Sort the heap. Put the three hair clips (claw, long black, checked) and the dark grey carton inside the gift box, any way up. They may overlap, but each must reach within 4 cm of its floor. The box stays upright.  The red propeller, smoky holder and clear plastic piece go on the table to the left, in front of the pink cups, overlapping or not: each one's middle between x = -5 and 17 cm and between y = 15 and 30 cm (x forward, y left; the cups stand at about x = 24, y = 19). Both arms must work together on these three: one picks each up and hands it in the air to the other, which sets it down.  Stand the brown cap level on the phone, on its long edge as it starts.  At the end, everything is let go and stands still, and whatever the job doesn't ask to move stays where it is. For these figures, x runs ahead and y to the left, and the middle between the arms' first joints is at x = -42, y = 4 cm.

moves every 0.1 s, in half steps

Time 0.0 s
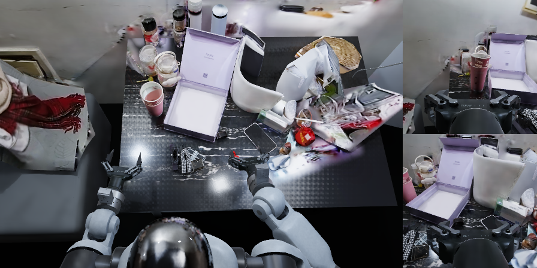C569 R541808352489557582599501513102e608772221 L433811351513529595599497487102e405781189

L513506502492500501460
L527512503484500503460
L546512508476502504460
L556516508470502505464e482542568
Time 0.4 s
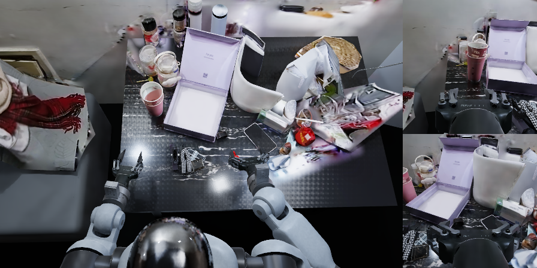C569 R541808352489557582599501513102e608772221 L439816351512543589599497488057e404785196

L561512512468504506476e460546596
L565514511469506508487
L561514514469504508500
L560530506462506513500e348464752
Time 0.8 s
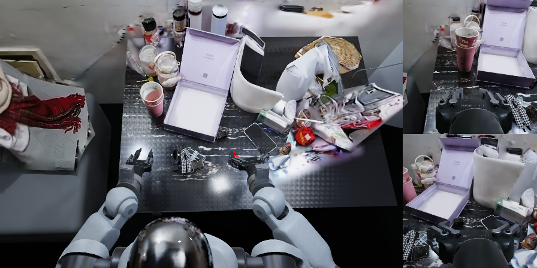C569 R541808352489557582599501513102e608772221 L451819353513562578599496487039e386789225

L560536504458504514500e416468748
L554536507458504516500e471472727
L555530511460504515500e514480693
L548522518468504512500
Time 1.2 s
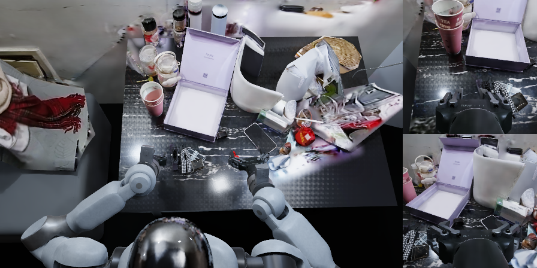C569 R541808352489557582599501513102e608772221 L462825353509581558599499485039e379785263

L531514513483502505500
L520514511492492503500e520492553
L525518504494486503500e520488555
L530514507496488503500
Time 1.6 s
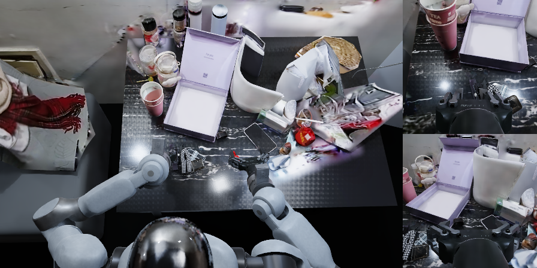C569 R541808352489557582599501513102e608772221 L470828355505586551600500490039e385783279

L523514502496490501500
L509508506498494502500
L505508503500494502500e494460548
L507508503500492502500e499460549
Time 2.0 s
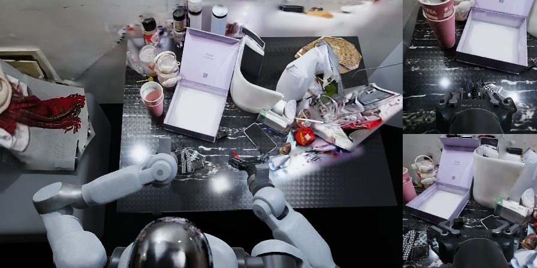C569 R541808352489557582599501513102e608772221 L473830355502587550600500496039e385775290

L509508505500492502500
L511508502500492502500
L512508500500492500500e510464545
L507504505500494500500
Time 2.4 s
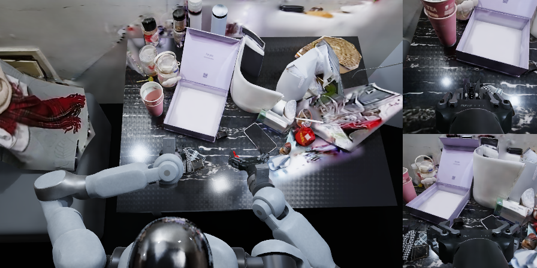C569 R541808352489557582599501513102e608772221 L475831355499587550600500502039e386770298

L503504504
Le501492508
Le501492508
hold
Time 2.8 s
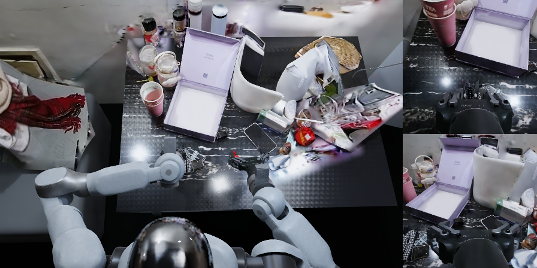C569 R541808352489557582599501513102e608772221 L476831356499587550600500502039e387768300

hold
hold
L497518507
L497534515500498500500
L492544514
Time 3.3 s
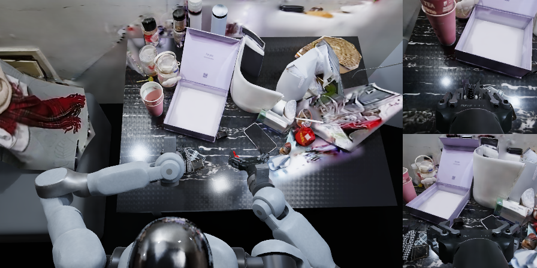C569 R541808352489557582599501513102e608772221 L475835358499587550600500503039e387768300

L495544507e504492509
L500542502e504490513
L498538502
L498522502500500502461
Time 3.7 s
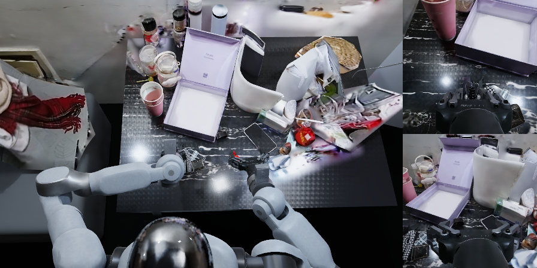C569 R541808352489557582599501513102e608772221 L475843358498587550600500503033e387767300

L500508498500500502461
L502500500500500500473
L502500500500500500482
L502500500500500500482
L502500500500500500482
L502468500
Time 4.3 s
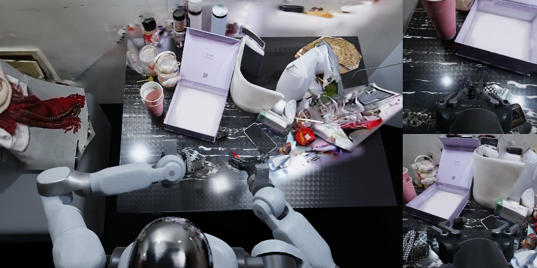C569 R541808352489557582599501513102e608772221 L475843358498587550600501503019e387768300

L502438500
L507416505
L502418502e493454530
L502450502e494464523
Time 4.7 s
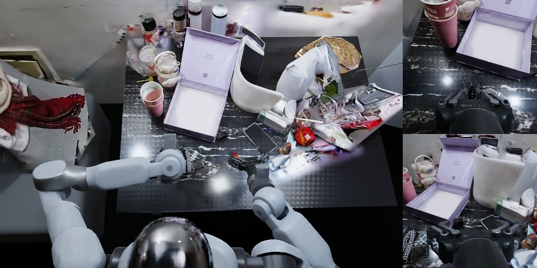C569 R541808352489557582599501513102e608772221 L475830358498587549600500504019e387762304

L501480504
L497502496
hold
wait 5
L504500524502504500490
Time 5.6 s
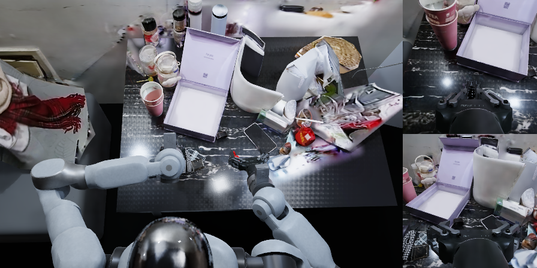C569 R541808352489557582599501513102e608772221 L476828359498587550600500503020e386760306

L509500549502508500490
L509498572504508499490
L512496577506508499490e509468527
L512496579506510501490e511466528
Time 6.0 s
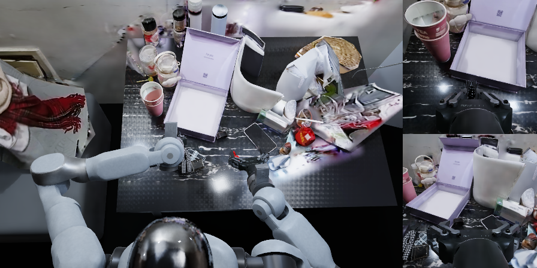C569 R541808352489557582599501513102e608772221 L478828372503585552600500496020e387757308

L505496550504506501490
L504498548502504500490
L513498563504510499490
L510496579506510499490
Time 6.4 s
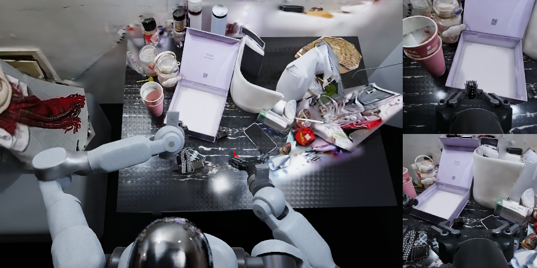C569 R541808352489557582599501513102e608772221 L480827383506584554599500489020e389754311

L505498550
L505498550504504501490
L513496565504510501490
L512494579506510499490
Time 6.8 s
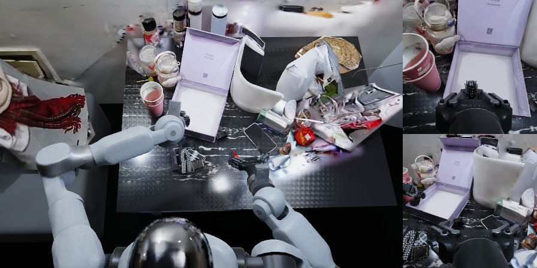C569 R541808352489557582599501513102e608772221 L482827394510582556599500483020e392752314

L501496553
L502500548502504502490
L513498561504510501490e523472524
L512494579506510499490e527466528
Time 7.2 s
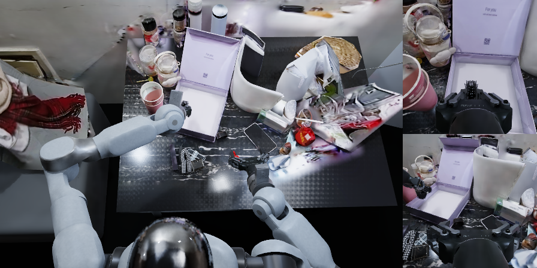C569 R541808352489557582599501513102e608772221 L485826405514581557597499477020e396749317

L499496553
L498514547502504502490
L510528555504508501490
L507530562504508501490
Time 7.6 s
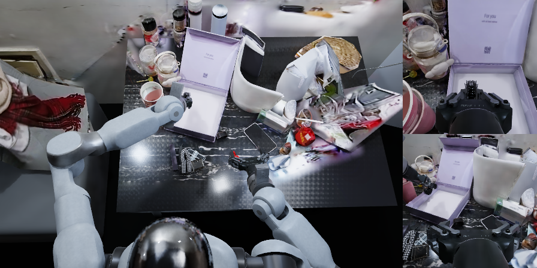C569 R541808352489557582599501513102e608772221 L487830415517579559596500472020e401747320

L497546539e529494513
L493564517e524504508
L494566503
L498556502
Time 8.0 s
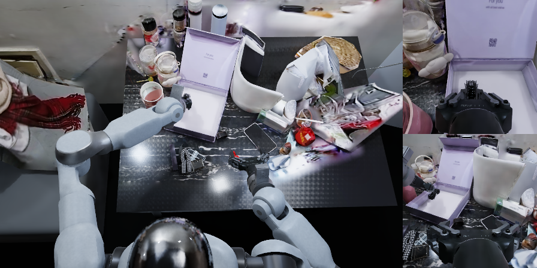C569 R541808352489557582599501513102e608772221 L486841419517579559596501471020e405749321

L501550504
L501530504500498500519
L498512500500498500519
L501496504502500500516
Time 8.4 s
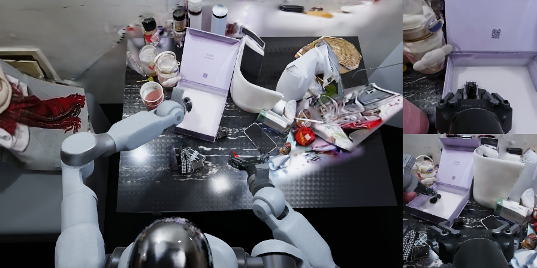C569 R541808352489557582599501513102e608772221 L486847419516579559596501472034e407751321

L503496504500500500506
L502498502
L501498504
L502496502
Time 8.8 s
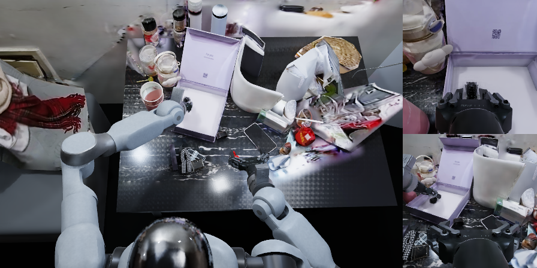C569 R541808352489557582599501513102e608772221 L486847419516579559596501472038e407751321

L502496502
L502480498
L501464492
L500442488
L501432484
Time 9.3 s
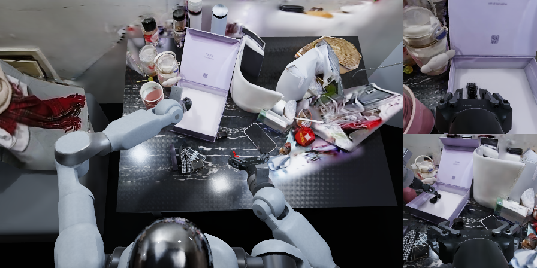C569 R541808352489557582599501513102e608772221 L484839417516580559596501473038e403748321

L505436485
L506448487
L505474491e488476502
L504490497e494484503
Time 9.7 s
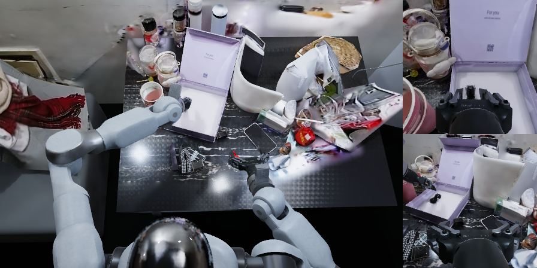C569 R541808352489557582599501513102e608772221 L485831415516579559596501472038e400744321

hold
hold
hold
hold
L504498475500496498516
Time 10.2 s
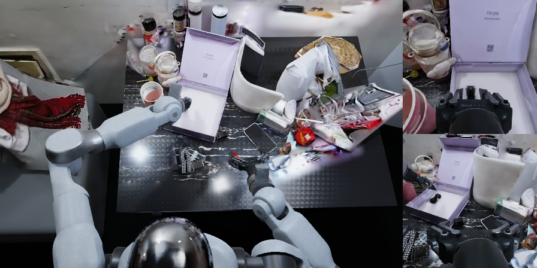C569 R541808352489557582599501513102e608772221 L485831414516579559596501473040e399744321

L503498449498492498516
L506500428496490499512
L509498425496490499500
L509496427496490499500
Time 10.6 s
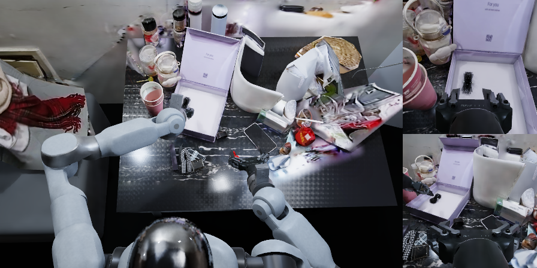C569 R541808352489557582599501513102e608772221 L485831401511581558598500481053e396746319

L507496426496490501500
L507496426496488501500
L509498425496488499500
L509498425496490499500e496528487
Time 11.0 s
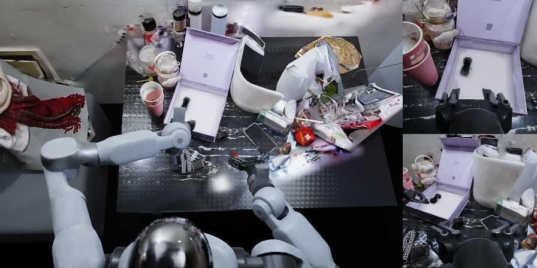C569 R541808352489557582599501513102e608772221 L485830387505582557599500490053e395749317

L505500424496488499500e498528486
L505500426496488499500
L506500428494490499500
L507502426494490499500
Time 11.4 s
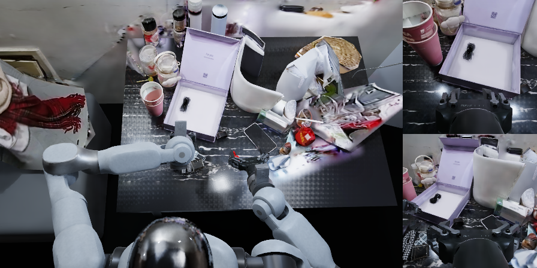C569 R541808352489557582599501513102e608772221 L485831372500584554600500499053e395753315

L509504427496488499500
L509506427496490499500
L507506436496492501500e514492512
L505506446498492500500e515482518
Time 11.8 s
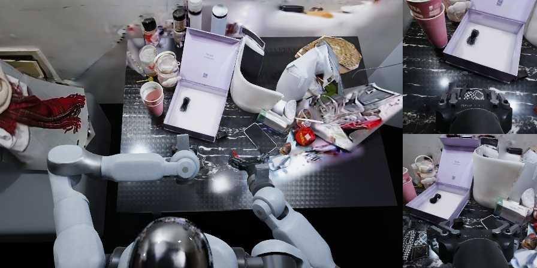C569 R541808352489557582599501513102e608772221 L486832359496586551600500507053e397755315

L505502459498494500500
L501502471
L502502477498496500500e511474516
L500502478e514464524
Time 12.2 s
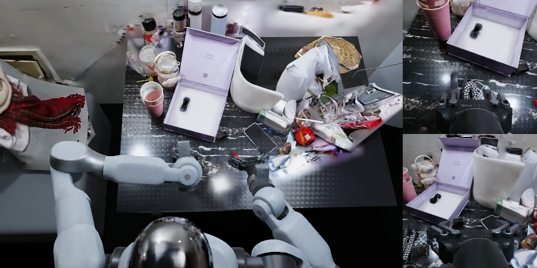C569 R541808352489557582599501513102e608772221 L486833353494586550599500511053e399752318

L503498483500498500500
L501500484
L501502484500498500500e515470518
L501502484e520460523
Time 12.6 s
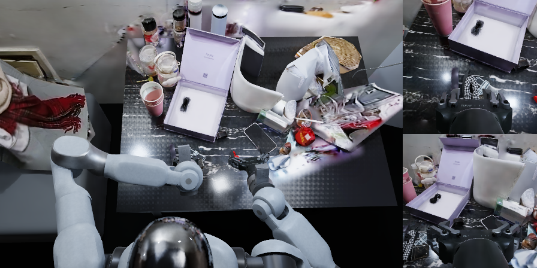C569 R541808352489557582599501513102e608772221 L486833349494587550599500513053e401747321

L502498489500498502500
L500500490
L501500494e510478510
Le508478509
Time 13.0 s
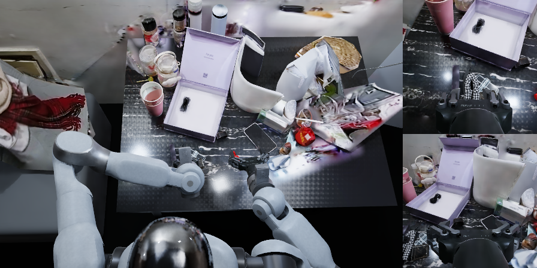C569 R541808352489557582599501513102e608772221 L486833347492587549599501514053e404743323

L503498504
hold
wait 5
L500522510500498500500
L500542520500496500500
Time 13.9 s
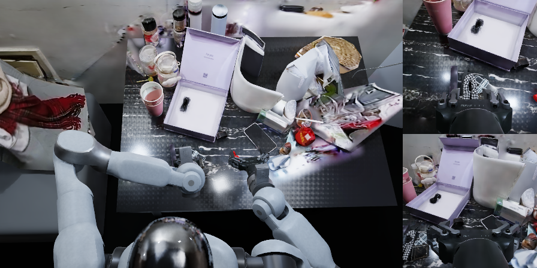C569 R541808352489557582599501513102e608772221 L487834348493587549599500514053e404743323

L495554517e517502505
L495554509e517496507
L495530505500500500460
L496510503500498500460
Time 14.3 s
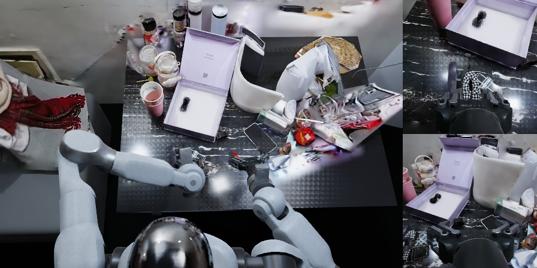C569 R541808352489557582599501513102e608772221 L486844350492587549599500515038e407744324

L498500502500500500460
L498498502500500500469
L500498500500500500469
L500498500500500500469
L498482500
